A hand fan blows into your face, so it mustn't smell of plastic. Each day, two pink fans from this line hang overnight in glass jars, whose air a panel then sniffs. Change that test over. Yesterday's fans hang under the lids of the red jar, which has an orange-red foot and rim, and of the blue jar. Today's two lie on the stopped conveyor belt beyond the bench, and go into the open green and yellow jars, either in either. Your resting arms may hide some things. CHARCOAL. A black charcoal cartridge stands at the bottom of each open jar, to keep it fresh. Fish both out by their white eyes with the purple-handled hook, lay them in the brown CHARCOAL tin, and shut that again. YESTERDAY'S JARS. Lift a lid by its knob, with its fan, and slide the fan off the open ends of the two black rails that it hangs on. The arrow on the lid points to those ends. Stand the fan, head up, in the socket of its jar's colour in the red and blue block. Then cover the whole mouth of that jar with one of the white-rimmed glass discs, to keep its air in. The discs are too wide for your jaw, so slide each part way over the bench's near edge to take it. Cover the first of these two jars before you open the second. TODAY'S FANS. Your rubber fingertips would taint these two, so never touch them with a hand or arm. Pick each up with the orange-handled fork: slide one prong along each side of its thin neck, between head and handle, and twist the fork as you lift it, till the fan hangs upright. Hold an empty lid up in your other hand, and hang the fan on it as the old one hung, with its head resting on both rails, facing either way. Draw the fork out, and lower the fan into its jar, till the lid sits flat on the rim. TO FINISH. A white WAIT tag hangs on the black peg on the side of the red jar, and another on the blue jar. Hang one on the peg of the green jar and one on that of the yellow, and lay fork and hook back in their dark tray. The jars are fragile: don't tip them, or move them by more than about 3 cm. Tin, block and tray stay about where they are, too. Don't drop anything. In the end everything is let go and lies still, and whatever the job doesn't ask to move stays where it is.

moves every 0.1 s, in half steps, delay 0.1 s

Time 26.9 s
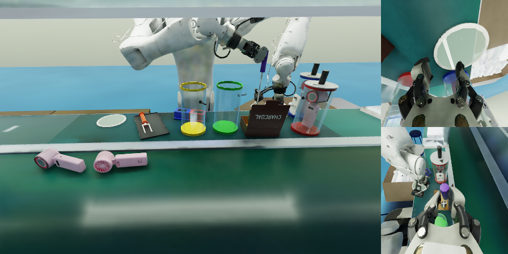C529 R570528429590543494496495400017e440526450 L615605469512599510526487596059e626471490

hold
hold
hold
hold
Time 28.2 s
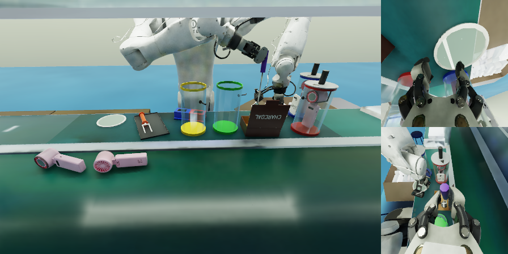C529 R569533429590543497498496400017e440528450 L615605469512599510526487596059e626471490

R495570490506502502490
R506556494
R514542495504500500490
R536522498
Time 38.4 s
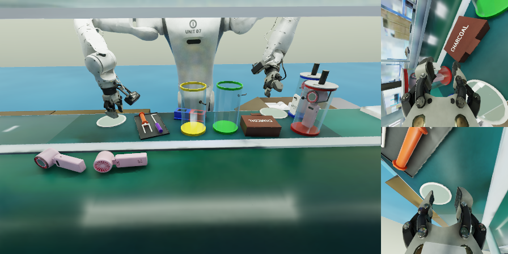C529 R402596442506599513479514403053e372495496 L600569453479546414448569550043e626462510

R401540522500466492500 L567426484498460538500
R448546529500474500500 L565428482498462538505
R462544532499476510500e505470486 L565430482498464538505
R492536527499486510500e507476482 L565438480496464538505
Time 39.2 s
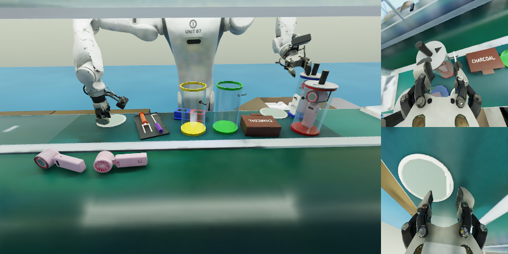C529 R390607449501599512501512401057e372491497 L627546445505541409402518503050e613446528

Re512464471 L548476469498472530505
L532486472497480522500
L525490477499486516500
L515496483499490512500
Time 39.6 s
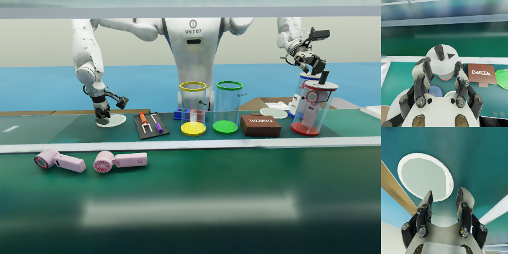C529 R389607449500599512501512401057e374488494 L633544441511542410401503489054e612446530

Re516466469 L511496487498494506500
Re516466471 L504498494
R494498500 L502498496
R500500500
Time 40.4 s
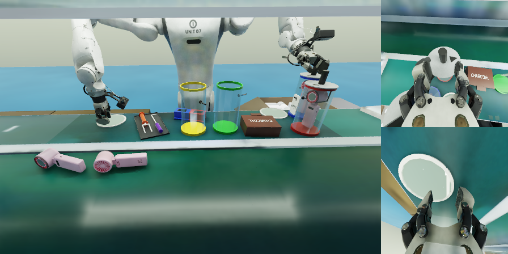C529 R389607449500599513502513401057e375485492 L635544440513542410401501486054e613446530

hold
hold
hold
R498510502 L505508480
R496522502 L510518457500498502500
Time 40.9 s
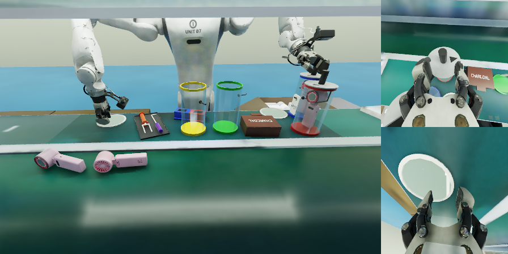C529 R390608449500599512501512401057e375485491 L635545439513542410401501486054e614448530

R494524502498498502500 L507520449
R496520502e511494477 L505518452
R499510520e506488492 L504514464
R496504540 L502510474
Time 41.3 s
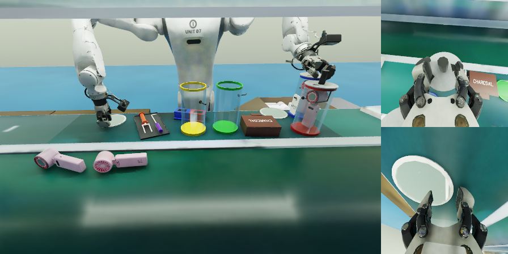C529 R389611450500599511502511401057e376485490 L637548430513542410401500486054e619453527

R497500550 L501504488500502500460
R499500548 L502502498500502500460
R500500530 L502500502500500500460
R499500524e502488504 L500500502500500500477
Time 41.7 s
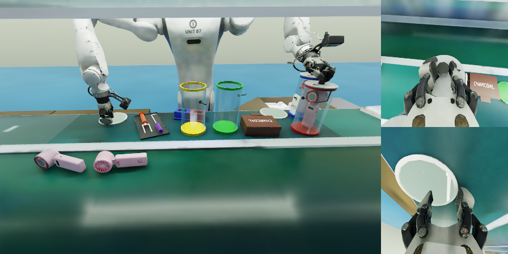C529 R389611459500599512502512401057e374484494 L637549428512542410401499486025e621455526

R500500526e504484502 L500502502500500500477
R498500530 L500502502500500500477
R499500518
R499500512
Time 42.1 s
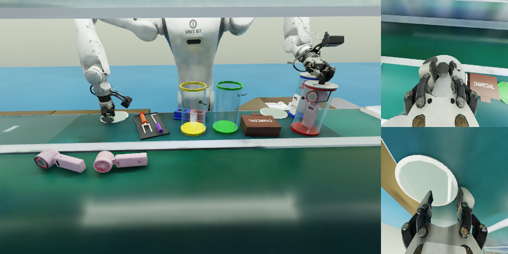C529 R389611463499599511502511401057e374481496 L637549428512542410401499486025e621455526

R499500514
R499500516
R499500512
R499500512
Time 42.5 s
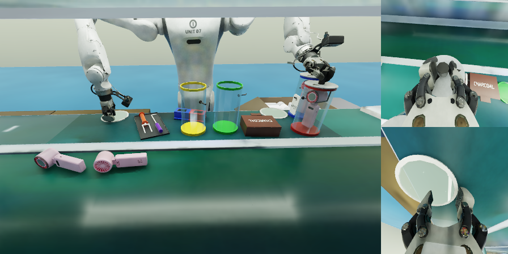C529 R389611465499599511502511401057e374481496 L637549428512542410401499486025e621455526

R499500512
R501500512
R500500508
R498500504
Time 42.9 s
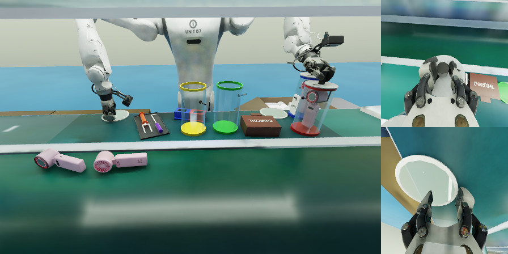C529 R389611467500599511502511401057e375480497 L637549428512542410401499486025e621455526

hold
hold
hold
R500480492 L500476500
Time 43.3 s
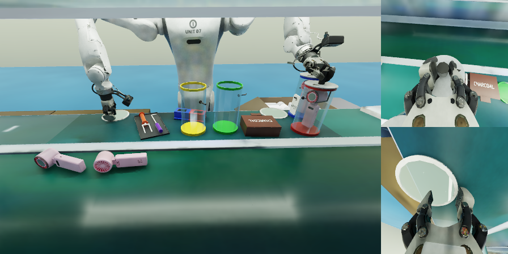C529 R389611467500599512502512401057e375478497 L637549428512542410401499486025e619453527

R499460484 L500454500
R523452479500500492500 L502412496
R543454481499502486500 L502384494
R575448482499502476500 L504364492496500496490
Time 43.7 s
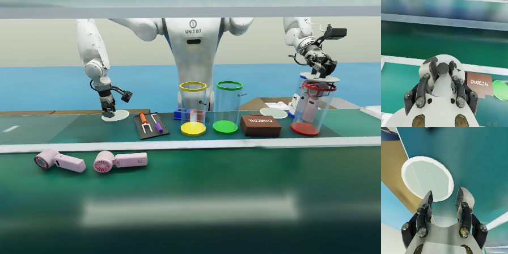C529 R393603464505599512502511401057e377473497 L637537429512544411401498486025e612447532

R597440478498502468500 L502364492496500496490
R611432473498504464500e520460499 L502362492494500496490
R615428471496504464500e522460495 L502364494494500496490
R615428471496500464500 L504368494496500496490
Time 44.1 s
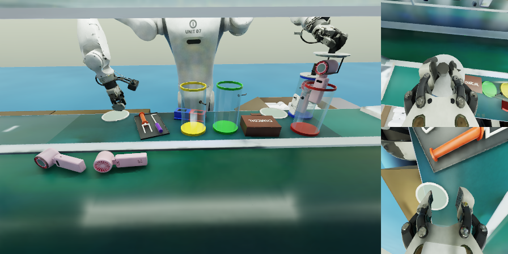C529 R415590460529595510501510401057e379468499 L636513429512544411401497486025e598438540

R617430473498500462500 L504372494496502494490
R619430473498502462500 L486404497496512494490
R619430475498502462500e511486487 L472434502496520496490
R619428475498500462500e513488479 L448458507496530498490
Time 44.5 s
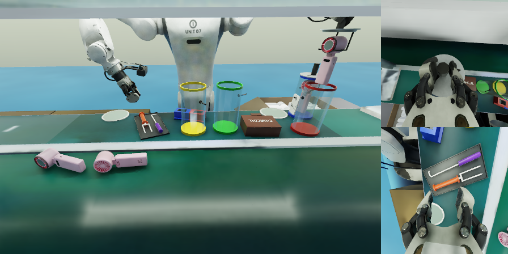C529 R439576455555583508502508400057e380466498 L633496429505544410400498494025e589436545

R615432477498498464500 L434464508494540498490
R619432479498498462500 L418470509496544500490
R619430479500496462500 L414472509496544500490
R619430479500496462500e511514455 L406474510496546498490e534542534
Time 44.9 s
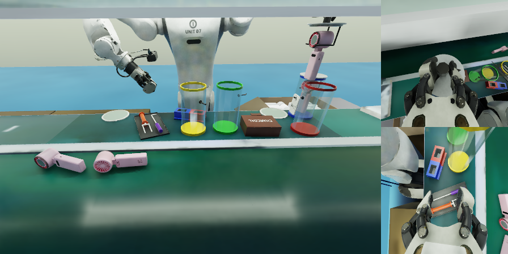C529 R463561450575566508505506400057e382466493 L617493432477544413403498524025e591440550

R617432477500496462500 L402476508494546500490e544548531
R617434477500494464500 L392474504492548502490
R617432477500494464500 L388480505494548500490
R617432479500494462500e526532434 L384486503496548500490
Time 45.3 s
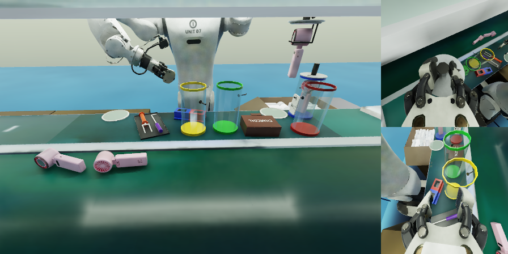C529 R486547445589544510509504400057e386470482 L597491434450543425416498555025e599447552

R617434479500494462500e528540432 L382486503496548500490e557538487
R607438480502494464500 L380490501498548500490e567542474
R597444482500494468500 L374484499496548502490
R573460486501496478500 L376488501496548502490
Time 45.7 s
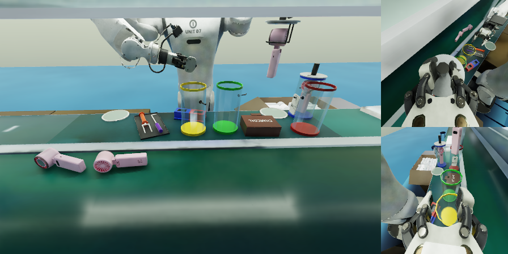C529 R508533440597520513513500401057e392475470 L573490434428543445439499579025e611453546

R556472491501498484500 L378494503496548502490e566534426
R536480492499498488500e511524479 L386496505498546502490e567542418
R526486494500498492500e505522486 L392490506496544502490
R512492495 L410494507496536502490
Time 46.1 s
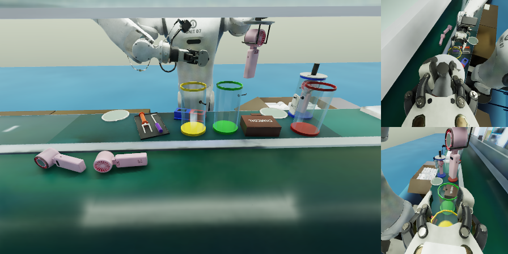C529 R516529439598511515515499401057e397478464 L550491435414542471467499594025e622459531

R504498498 L422496509498532502490
L434498510500526502490e536552424
L440498510498524502490e532558428
L449494511496522504490
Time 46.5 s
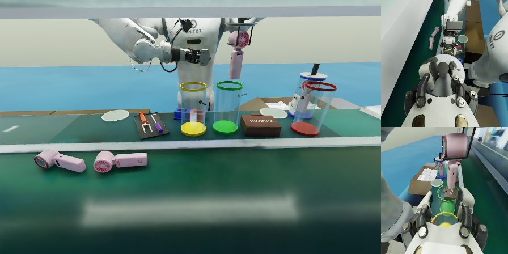C529 R517529439598511515515499401057e397479464 L537492437410542488486499599025e628465517

L457496511498518502490
L463500510500514502490
L469502510500512500490e500504468
L473500510500510500490e500508474
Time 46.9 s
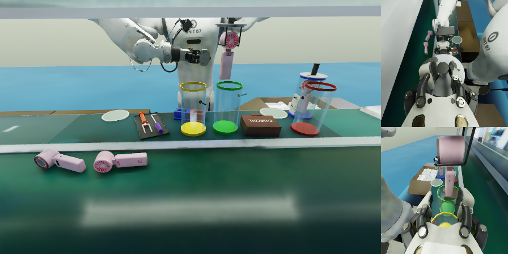C529 R517529439598511515515499401057e397479464 L530494439410543498497499600025e629467508

L475494510498510504490
L478496507498508502490
L482498507500506500490
L488494505
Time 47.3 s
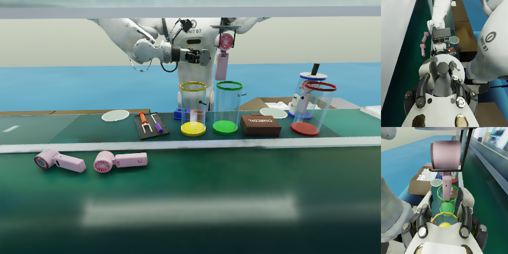C529 R517529439598511515515499401057e397479464 L526494441409542502502499600025e628468505

L494494502e502506496
L496492502e504510496
L496490500
L496490500
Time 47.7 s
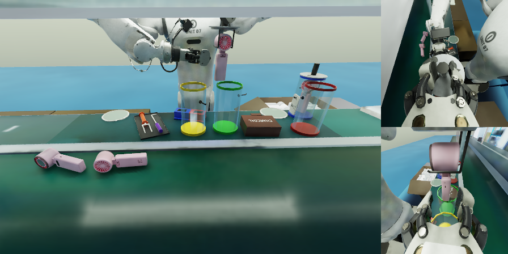C529 R517529439598511515515499401057e397479464 L525495441409542503503499600025e628468504

L498492500
L500494500
L500494500
hold
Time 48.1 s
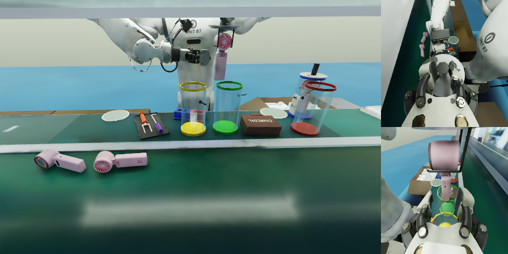C529 R517529439598511515515499401057e397479464 L525494441409542503503499600025e628468504

hold
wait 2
R522502501502502500500
R544504501502506500500
R553506509
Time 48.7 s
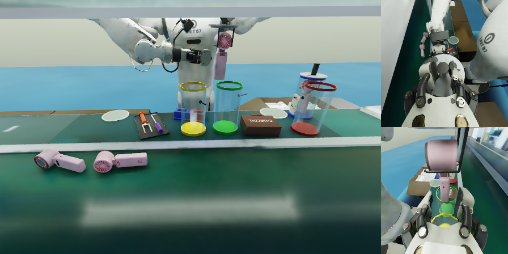C529 R521529438599511512512500401057e399479462 L525493441409542503503499600025e628468504

R549506513
R537504512
R526504506e511514487
R514502503500498500460e502514494
